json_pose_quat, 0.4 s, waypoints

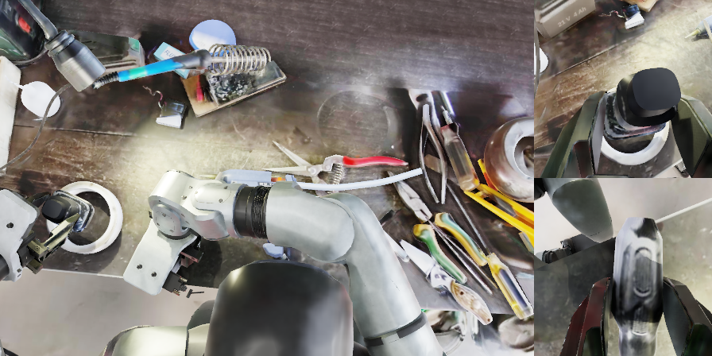R 118 161 46, -36 11 -93, 35 94 -3, 33. L 151 303 135, 68 -36 -64, -47 -88 0, 42. Camera 104 27 885, 16 2 -99, 14 -99 0
{"right": {"position": [0.118, 0.161, 0.046], "rotation": [0.192, -0.177, -0.965, -0.019], "gripper": 0.033}, "left": {"position": [0.151, 0.303, 0.135], "rotation": [0.102, 0.879, -0.220, 0.411], "gripper": 0.042}}

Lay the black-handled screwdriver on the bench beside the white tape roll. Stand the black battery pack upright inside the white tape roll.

{"right": {"position": [0.114, 0.187, 0.046], "rotation": [0.186, -0.230, -0.954, -0.041], "gripper": 0.000}, "left": {"gripper": 0.000}}
